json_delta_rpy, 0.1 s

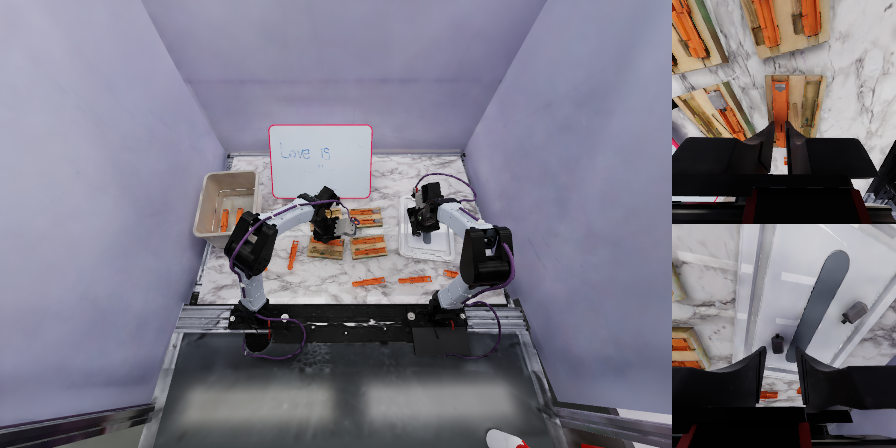R 316 -292 45, 34 -1 -94, 17 -98 7, 48. L 285 72 43, -5 -39 -92, -99 12 0, 18. Camera -169 40 957, 49 0 -87, -1 -100 0

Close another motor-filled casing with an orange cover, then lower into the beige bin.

{"right": {"position": {"x": 0.2, "y": -0.2, "z": -0.7}, "grip": 0.56}, "left": {"rotation": {"roll": -0.1, "pitch": 0.0, "yaw": -0.4}, "grip": 0.00}}
